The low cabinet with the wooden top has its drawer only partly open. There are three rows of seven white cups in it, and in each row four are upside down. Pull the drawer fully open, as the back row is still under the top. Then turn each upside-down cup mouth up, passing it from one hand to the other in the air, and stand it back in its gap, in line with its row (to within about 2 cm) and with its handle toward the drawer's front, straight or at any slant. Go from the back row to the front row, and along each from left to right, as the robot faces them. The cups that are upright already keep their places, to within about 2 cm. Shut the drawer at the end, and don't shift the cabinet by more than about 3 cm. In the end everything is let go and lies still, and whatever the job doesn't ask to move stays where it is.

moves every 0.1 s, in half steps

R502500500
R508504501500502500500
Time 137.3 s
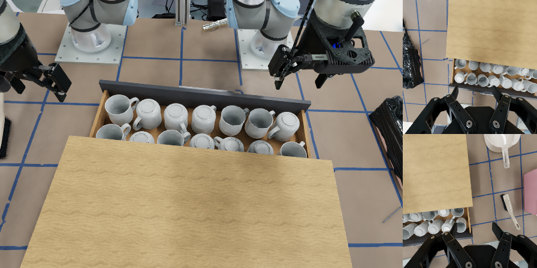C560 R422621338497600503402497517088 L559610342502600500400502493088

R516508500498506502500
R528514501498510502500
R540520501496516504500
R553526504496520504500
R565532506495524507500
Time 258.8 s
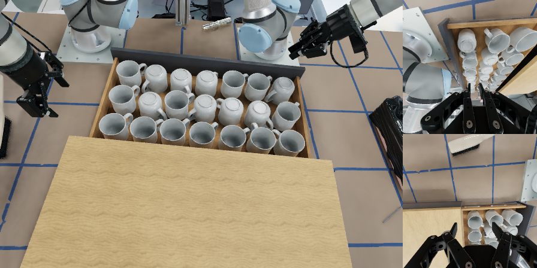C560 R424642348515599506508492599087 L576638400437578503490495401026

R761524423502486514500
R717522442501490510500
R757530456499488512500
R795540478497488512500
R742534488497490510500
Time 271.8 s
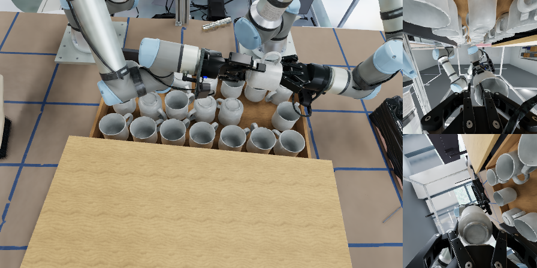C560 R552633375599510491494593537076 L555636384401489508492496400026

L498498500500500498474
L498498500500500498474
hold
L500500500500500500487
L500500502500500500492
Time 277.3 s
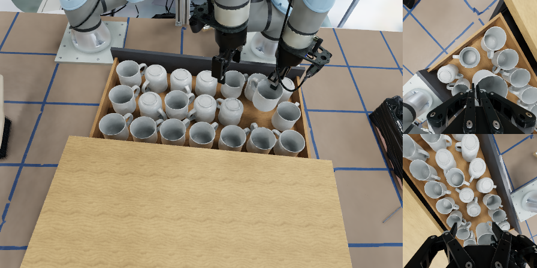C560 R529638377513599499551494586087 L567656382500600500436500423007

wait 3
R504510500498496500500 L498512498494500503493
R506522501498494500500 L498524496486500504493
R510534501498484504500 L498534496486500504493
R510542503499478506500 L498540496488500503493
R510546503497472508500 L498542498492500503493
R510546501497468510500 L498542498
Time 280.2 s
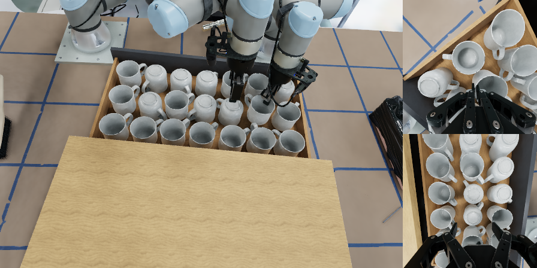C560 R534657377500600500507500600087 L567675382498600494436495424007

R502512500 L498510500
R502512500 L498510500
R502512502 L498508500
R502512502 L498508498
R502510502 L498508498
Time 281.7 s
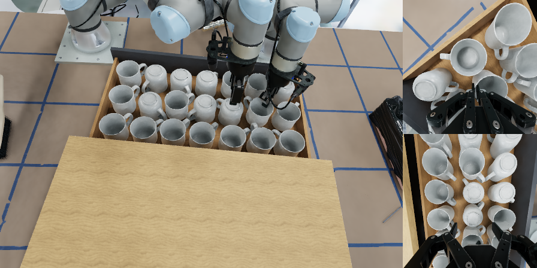C560 R535661378500600500507500600087 L567679382498600494436495424007

R500506500 L498504500
R500508500 L498504500
R500506500
R500506500
hold
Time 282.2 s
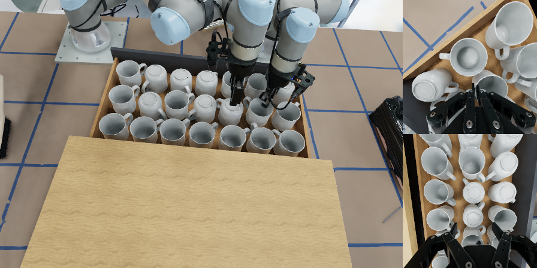C560 R535662378500600500507500600087 L567679382498600494436495424007

hold
hold
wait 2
R504512500 L500500500500500500514
R506522499 L500500500500500500511
R510532499 L500498500500500500511
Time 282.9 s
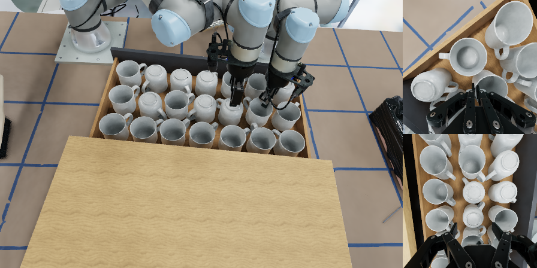C560 R536663377500600500507500600087 L567679382498600494436494424011

R510540501 L500496500500500500511
R512544501 L500490500
R510546501 L500482500
R510548499 L502476498
R508548499 L502472498
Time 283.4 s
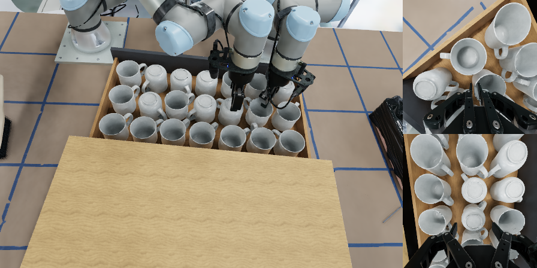C560 R537670378500600500507500600087 L567678382498600494436494424018

R506548499 L502470498
R504548500 L502468498
R502548500 L500468498
R500548500 L500468498
R500548500 L500468496
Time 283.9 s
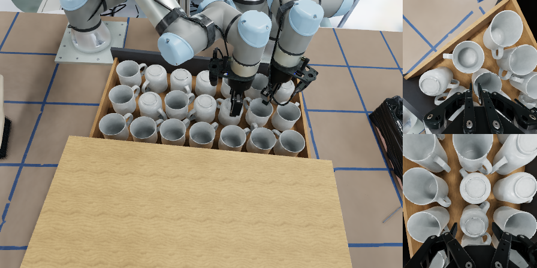C560 R538677377500600500507500600087 L567674382498600494436494424018

R500546500 L498468496
R500540500 L496470496
R500534500 L495470495500498502500
R500524500 L493470495501496508508
R500516500 L493470493504496514508
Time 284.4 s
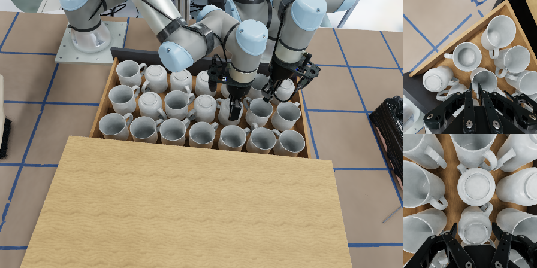C560 R538683378500600500507500600087 L566669382497600495436494423018

R500508500 L491470493504494520508
R500502500 L491470493505494524508
R500498500500500500460 L489470493505494528500
R500494498500500500460 L489470491505492530500
R500492498500500500460 L489470491507492529500
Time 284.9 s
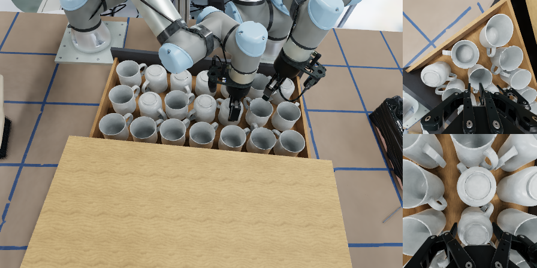C560 R538684378500600500507500600080 L564665381485599497440488421026

R500490500 L489470491507492529500
R500478500500500500460 L487470491507492529500
R500466498500500500460 L487472491507492529500
R500454498500500500460 L487472489507492529500
R502446498 L487472489507494529500
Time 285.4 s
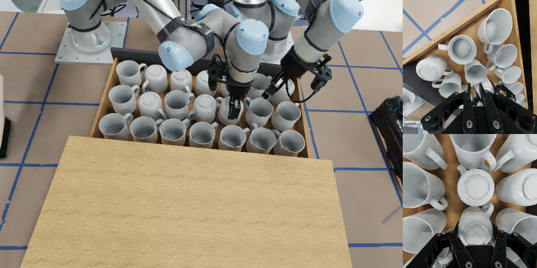C560 R538682378500600500507500600074 L562662380471596500445483418026

R502442498 L487472489509494529500
R502442498 L487472489510494531500
R502440498 L487472489510494531500
R502440498 L487472489510492531500
R502440498 L487472489509492529500
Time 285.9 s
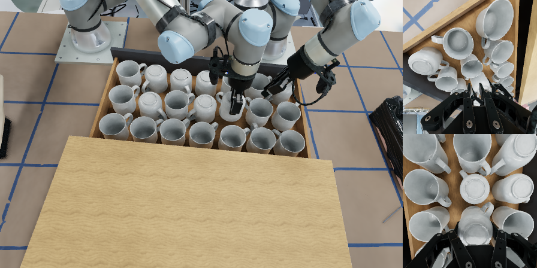C560 R538674378500600500507500600074 L560657378455589504452479415026

R502440498 L487472489509492529500
R502440498 L487472489509494529500
R502440500 L487472489511494529500
R502440500 L487472489511494529500
R500440500 L485472490511494529500
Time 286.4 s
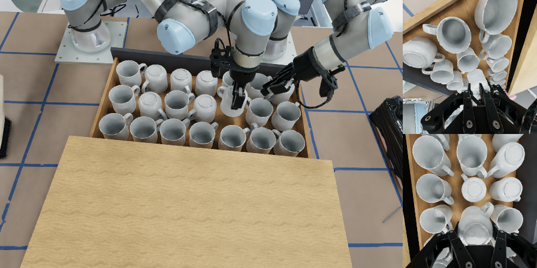C560 R538667378500600500507500600074 L558653377442581507458477412026

R498440500 L485474490511494529500
R496442500498500496490 L485474490511494529500
R494442501497504488490 L484476488511494529500
R492442499496506480490 L482476488511494529500
R488444499495508472490 L482476488511496529500
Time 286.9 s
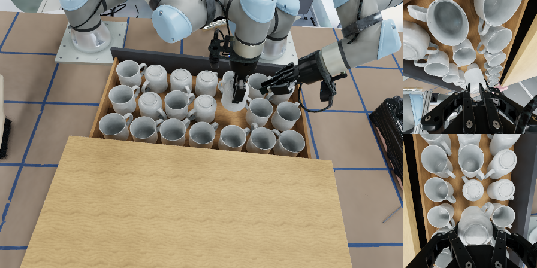C560 R537659378503600499508500600074 L555650376430571509464477410026

R486446502494510468490 L482476488511496529500
R484448502494512464490 L482476488513496529500
R482448502494512462490 L480478488513496529500
R482450502494512462490 L480478486513496529500
R482452502496512462490 L480478486513496529500
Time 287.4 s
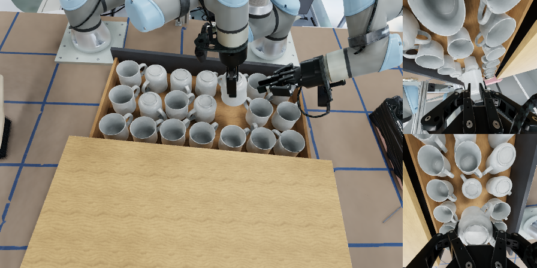C560 R535653378519598496513501599074 L552647374421560512469478408026

R484456502496512462490 L480480486513496529500
R484458502496512462490 L480480486513496529500
R486460502496512462490 L480480486513496529500
R486462502495512460490 L480482486513496529500
R488464501497512460490 L482482488513498529500
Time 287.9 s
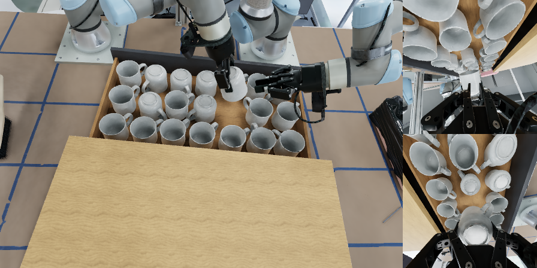C560 R533648378537593493520500598074 L549644373412546514474480405026

R488466501497512460490 L482484488513498529500
R490468501497512460490 L484484488513498529500
R490470501498510462490 L485484490513498529500
R492470501500510462490 L487486489515498528500
R492472501500510462490 L487486489515500528500
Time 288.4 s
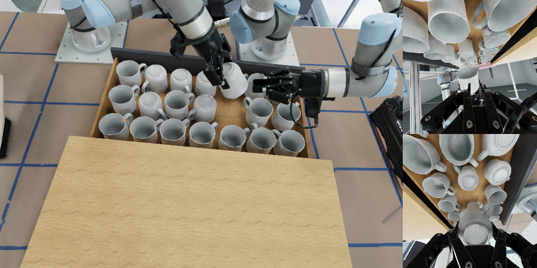C560 R531644378556582489526496597074 L546641371406530516478484404026

R494474501499510460490 L487488491515500528500
R494474501499510460490 L489488491515500528500
R494476501499510460490 L489488493513500529500
R494476503499508460490 L491490493513500529500
R494478503501508460490 L491490493513500529500
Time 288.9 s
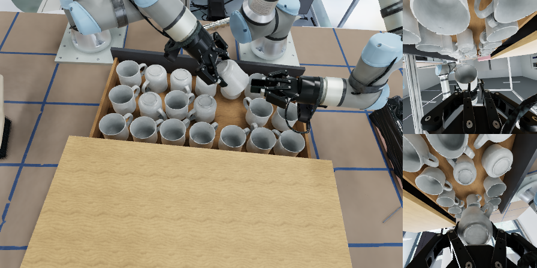C560 R530641379571569486529490595074 L544640370403514518480489403026

R494478503501508460490 L491490493515500528500
R496482500502508462490 L493492495515500528500
R496484500504508461490 L493492495515502528500
R496484500504506461490 L493492495515502526500
R496484500504506461490 L493492495513502527500
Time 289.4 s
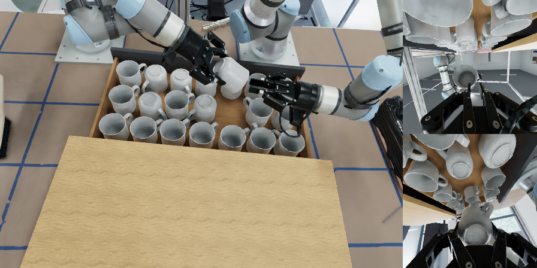C560 R530639379583553483530482594074 L543638369402498519481494402026

R496484500504506461490 L493492495511502521500
R496486500504504461490 L495492495508502517500
R496488500502504470490 L495494495505500511500
R496488502502502470490 L496496496503500508500
R496488502503502471490 L496496496
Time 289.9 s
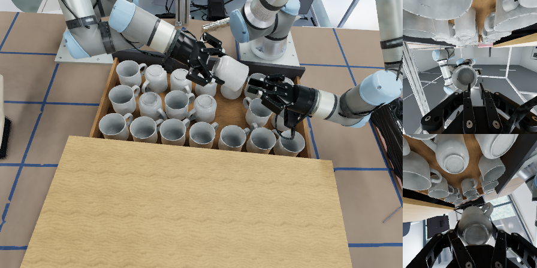C560 R529637379591538482529475593074 L542637369403489520481496402026

R498490500501502476490 L498496496
R496490500501502474490 L498496496
R496490500503502471490 L498496496
R496492500503502475490 L498498496
R496490500503502473490 L496496496
